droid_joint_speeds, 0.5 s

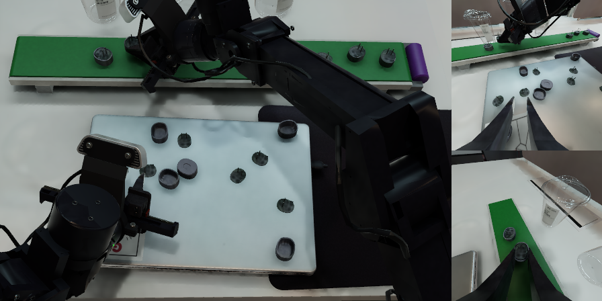R joints 27 144 120 -13 -29 -23, 540 83 68, 37 77 -53, 90 -43 0, 23. L joints -46 88 29 29 -24 -14, 319 79 68, 83 -28 -49, -30 -95 3, 22. Camera -2 -4 724, 48 -5 -87, -2 -100 5

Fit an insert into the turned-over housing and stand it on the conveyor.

[0.00, 0.01, -0.03, 0.04, 0.00, 0.00, 0.56, 0.00, 0.00, 0.00, 0.00, 0.00, 0.00, 0.73]
